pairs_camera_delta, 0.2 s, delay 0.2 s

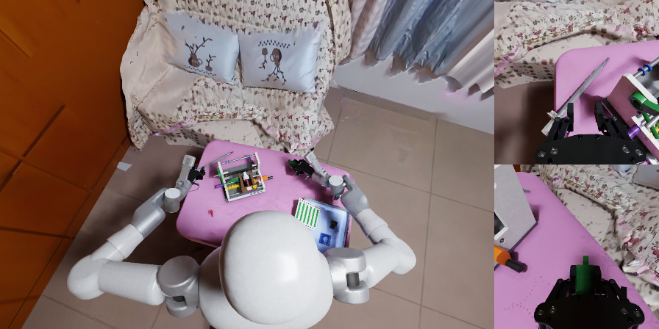R 246 -6 1263, -60 -40 69, 72 -64 26, 22. L -231 18 1170, 24 -49 84, 95 30 -10, 28. Camera 1262, -2 -37 -93

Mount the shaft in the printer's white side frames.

R: position x=-45 y=+16 z=-19 rotation rx=+1.1 ry=-1.9 rz=-0.8 grip=-22 | L: position x=-23 y=+6 z=+28 rotation rx=-1.4 ry=+1.2 rz=+7.7 grip=-1
